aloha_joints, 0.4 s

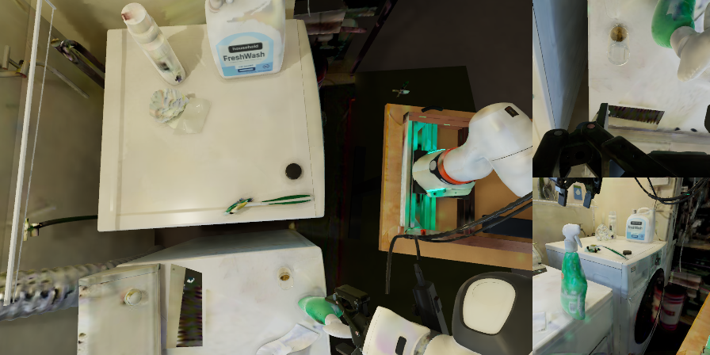R joints 34 -7 14 -112 -15 126 37, 438 434 302, 36 11 -92, -31 95 -1, 88. Camera 598 254 836, 2 -17 -99, -99 -13 0
[0.593, -0.128, 0.243, -1.963, -0.255, 2.202, 0.638, 1.00]

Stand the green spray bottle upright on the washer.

[0.628, -0.086, 0.393, -1.879, -0.423, 2.003, 1.167, 1.00]
